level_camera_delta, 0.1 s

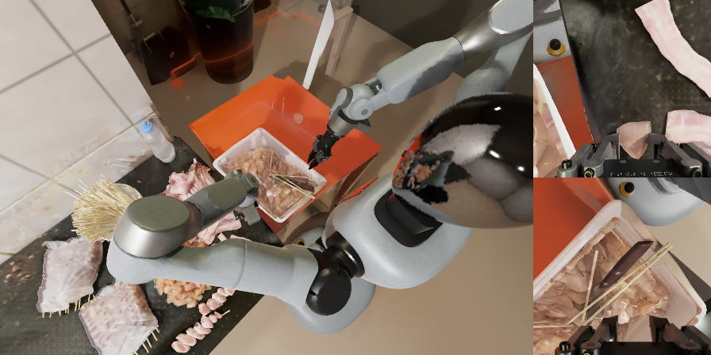R 162 832 421, -34 91 -23, 5 -23 -97, 30. L -75 974 260, 0 100 0, -89 0 -46, 27. Camera 1003, 0 92 40, 100 0 0

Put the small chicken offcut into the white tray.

R500500500500500500501 L502474509501500500492
